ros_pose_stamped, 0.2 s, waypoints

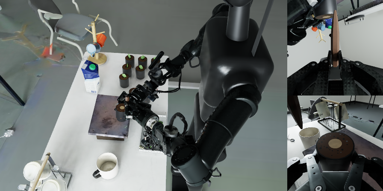R 431 51 148, 59 74 -33, 78 -62 1, 63. L 384 88 275, 69 -70 -18, 72 65 23, 17. Camera 240 753 1057, 8 -67 -73, -99 -12 0
right_pose: {position: {x: 0.4310, y: 0.0510, z: 0.1475}, orientation: {x: -0.732, y: -0.356, z: -0.524, w: 0.250}}
right_gripper: {position: 0.0633}
left_pose: {position: {x: 0.3840, y: 0.0883, z: 0.2754}, orientation: {x: 0.377, y: 0.669, z: -0.175, w: 0.616}}
left_gripper: {position: 0.0173}

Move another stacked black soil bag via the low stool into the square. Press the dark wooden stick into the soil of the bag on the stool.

right_pose: {position: {x: 0.4356, y: 0.0557, z: 0.1347}, orientation: {x: -0.731, y: -0.356, z: -0.525, w: 0.252}}
right_gripper: {position: 0.0527}
left_pose: {position: {x: 0.4005, y: 0.0598, z: 0.2945}, orientation: {x: 0.328, y: 0.645, z: -0.224, w: 0.653}}
left_gripper: {position: 0.0028}
